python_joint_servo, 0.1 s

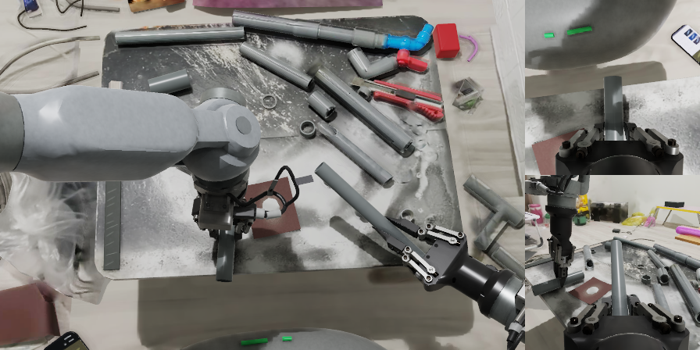R joints -101 57 45 120 20 -5 -43, 339 -170 101, 63 70 -34, 75 -67 0, 21. L joints -41 -71 104 -98 2 -23 50, 350 65 17, -17 2 -98, 12 99 0, 26. Camera 124 18 986, 32 -2 -95, -5 -100 0
right.servo_j([-1.761, 0.992, 0.793, 2.090, 0.352, -0.096, -0.753])
right.gripper.move(0.021)
left.servo_j([-0.721, -1.238, 1.819, -1.712, 0.035, -0.404, 0.876])
left.gripper.move(0.026)

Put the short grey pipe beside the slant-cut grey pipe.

right.gripper.move(0.000)
left.servo_j([-0.745, -1.231, 1.814, -1.728, 0.015, -0.410, 0.889])
left.gripper.move(0.000)
